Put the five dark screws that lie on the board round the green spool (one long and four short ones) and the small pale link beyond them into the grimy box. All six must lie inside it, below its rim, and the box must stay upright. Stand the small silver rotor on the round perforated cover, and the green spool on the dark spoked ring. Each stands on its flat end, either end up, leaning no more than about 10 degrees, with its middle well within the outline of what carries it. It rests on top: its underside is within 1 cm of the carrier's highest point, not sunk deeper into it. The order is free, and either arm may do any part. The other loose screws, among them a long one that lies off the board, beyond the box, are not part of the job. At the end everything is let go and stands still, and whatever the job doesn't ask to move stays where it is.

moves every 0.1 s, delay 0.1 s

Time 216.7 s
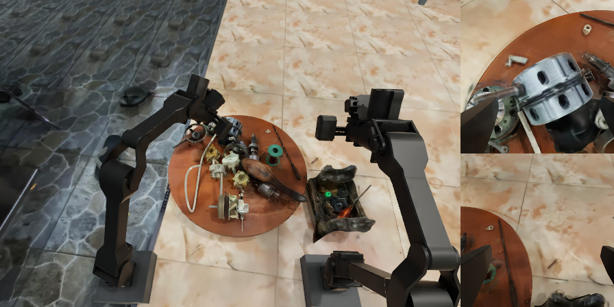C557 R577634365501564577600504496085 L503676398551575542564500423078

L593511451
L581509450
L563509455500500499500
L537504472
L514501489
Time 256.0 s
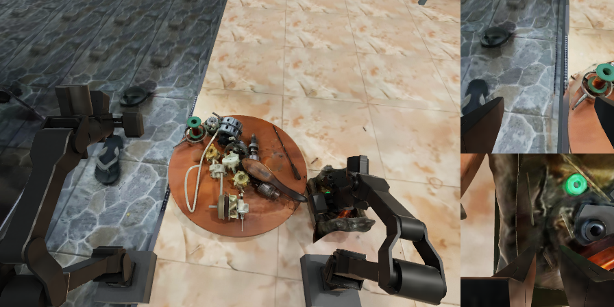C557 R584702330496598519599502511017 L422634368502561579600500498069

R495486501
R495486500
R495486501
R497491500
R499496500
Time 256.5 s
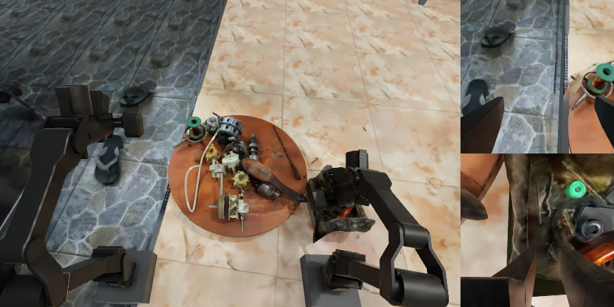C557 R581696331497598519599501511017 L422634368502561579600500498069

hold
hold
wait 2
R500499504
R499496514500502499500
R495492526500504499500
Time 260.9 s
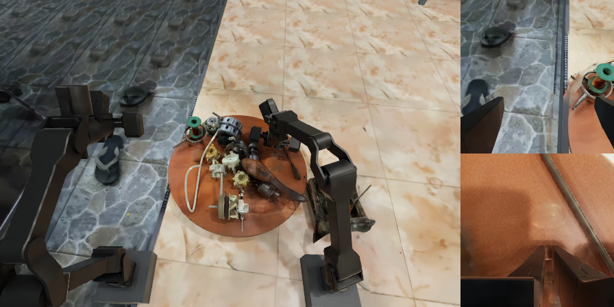C557 R543705395509594532596501470004 L422634368502561579600500498069

hold
hold
R500495499
R500488499
R500484500
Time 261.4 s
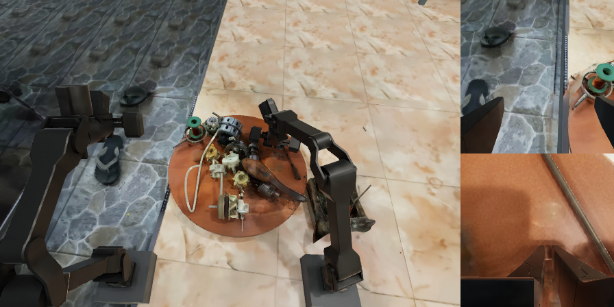C557 R543704395509595531596501471004 L422634368502561579600500498069

R500486501
R500491501
R501498500
R500498501
hold
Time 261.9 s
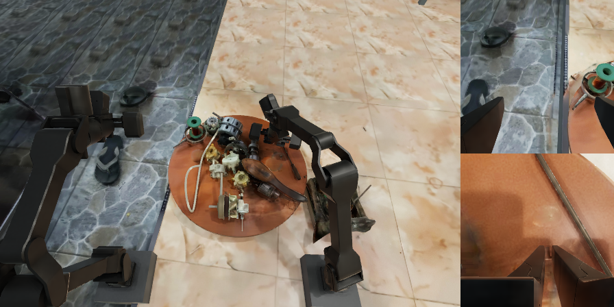C557 R543700395509595531596501471004 L422634368502561579600500498069

hold
hold
hold
R503498498
R512496493499498499496
R524491484497496499496
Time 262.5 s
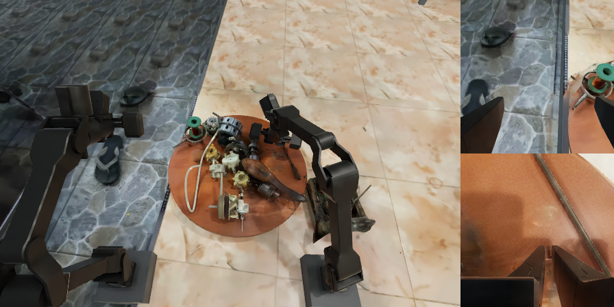C557 R543700394509595531596501471004 L422634368502561579600500498069

R535487476496494499496
R542486466496493499496
R546487457495491498496
R546489449495490499496
R544492442495489500496
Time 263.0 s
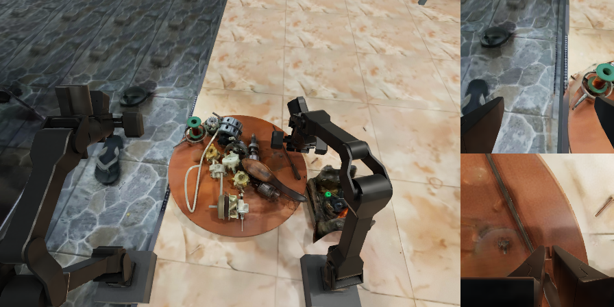C557 R562693379507596526598498483004 L422634368502561579600500498069

R540497438496489500496
R533501437496489500496
R526507437496490501496
R519509441498490501496
R513512448498491501496
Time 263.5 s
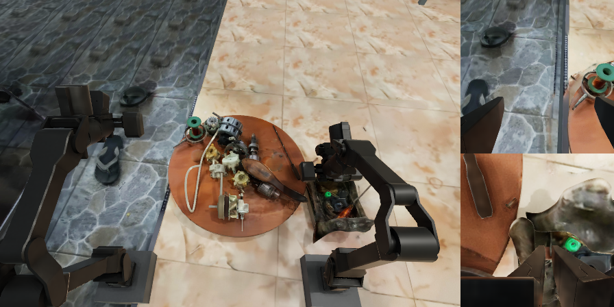C557 R579691347501598520600499501004 L422634368502561579600500498069

R508511457499493501496
R504510468499495501496
R502507481
R501503493
hold
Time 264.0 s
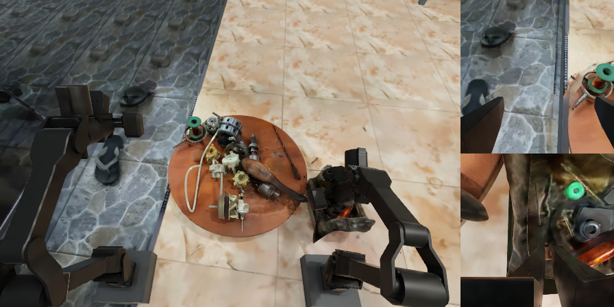C557 R581696331498598518599501510004 L422634368502561579600500498069

hold
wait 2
R502505501
R504510500
R505512500
R505512500
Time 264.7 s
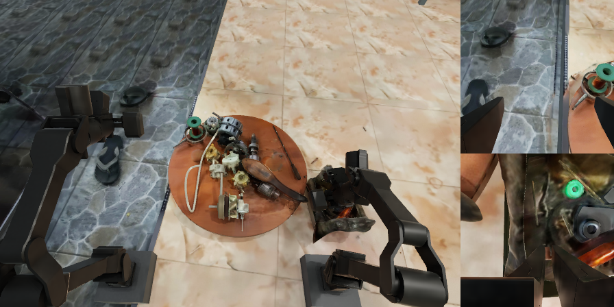C557 R583698331498598519600501510004 L422634368502561579600500498069

R504513500
R505513500
R505513500
R505512501
R505513500
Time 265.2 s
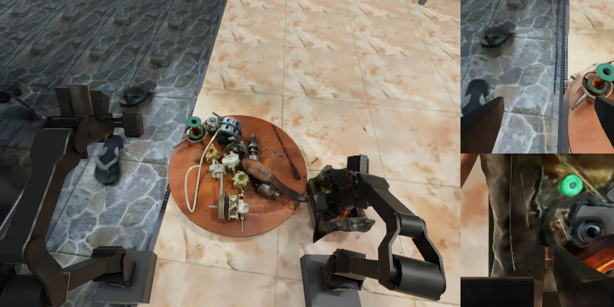C557 R585704331497598519600501510004 L422634368502561579600500498069

R504513501
R504513500
R503513500
R502513500
R501513500
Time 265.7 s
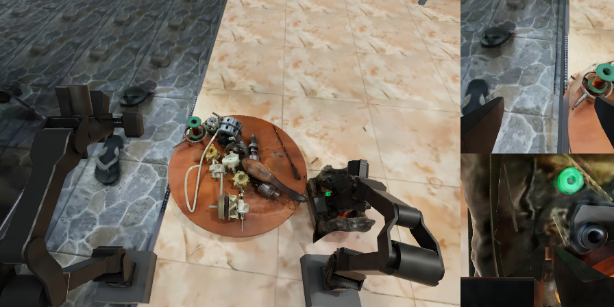C557 R587711331497598519600501510004 L422634368502561579600500498069

R500513500
R500514499
R500509499500499500514
R500503499500500500512
R500500500500500500511
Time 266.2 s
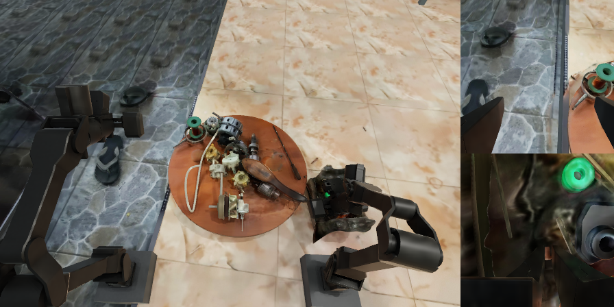C557 R587716331497598519599501511012 L422634368502561579600500498069

hold
hold
hold
hold
R499494499
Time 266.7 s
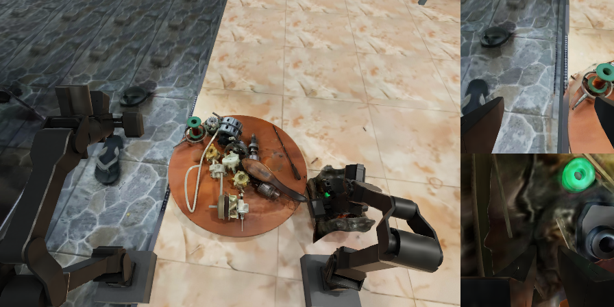C557 R587716331497598519599501511016 L422634367502561579600500498069

R499488499
R499485500
R500489500
R498490500
R496488500
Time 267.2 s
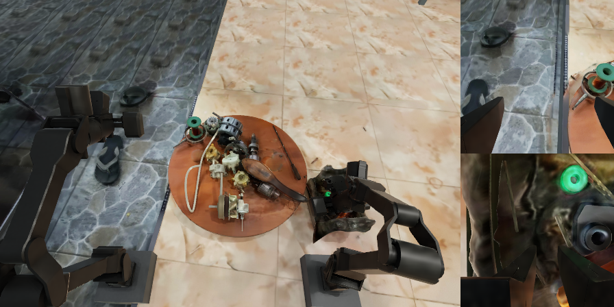C557 R586710331497598519599501511016 L422634367502561579600500498069

R494486499
R495486499
R496489499
R496489499
R495488499
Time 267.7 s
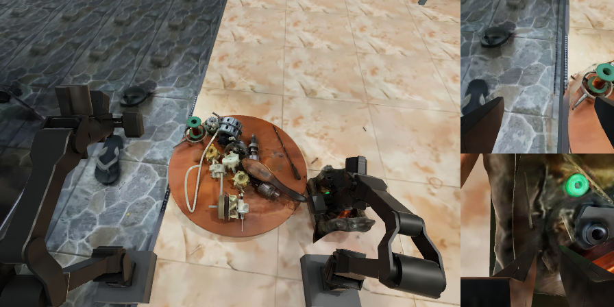C557 R584704331497598519599501511016 L422634368502561579600500498069

R494486500
R494486499
R496489499
R498495499
hold
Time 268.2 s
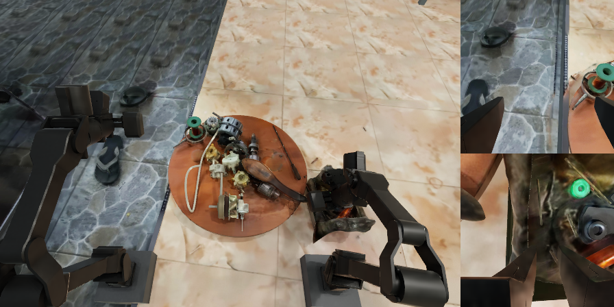C557 R581699331497598519599501511016 L422634368502561579600500498069

hold
hold
R500499503
R497496510499501501500
R494492520498503501500
R490489530498504501500
